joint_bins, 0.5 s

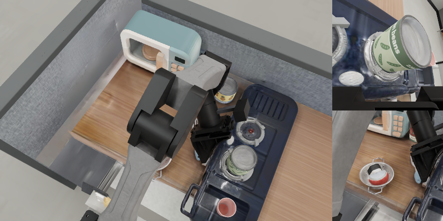R joints -4 136 98 -89 41 85, 293 -98 29, -49 -63 -61, -77 -2 64, 25. Camera 64 -106 757, 37 20 -91, 48 -88 0

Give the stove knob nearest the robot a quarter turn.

126 86 80 181 125 124 0
